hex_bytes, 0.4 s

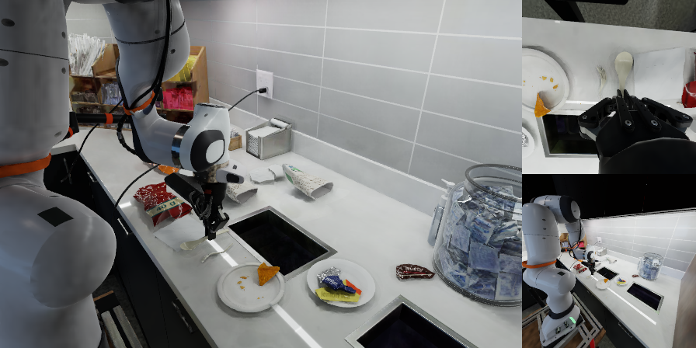R -134 541 738, -8 100 -5, -63 -1 77, 11. Camera 574, 0 44 90, 100 0 0

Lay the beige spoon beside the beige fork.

7FC7F9844800800800FFA
